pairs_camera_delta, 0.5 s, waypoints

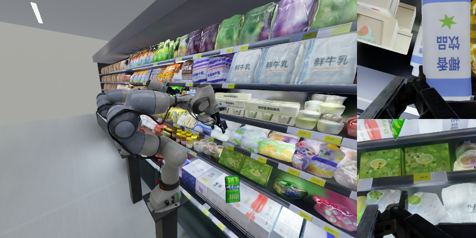R 273 82 887, 39 78 49, -56 -22 80, 88. L 8 -253 1316, 78 15 60, -62 7 78, 50. Camera 993, 0 -96 -27

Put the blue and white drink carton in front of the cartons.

L: position x=+81 y=-17 z=+41 rotation rx=+12.4 ry=-1.6 rz=+10.1 grip=-40
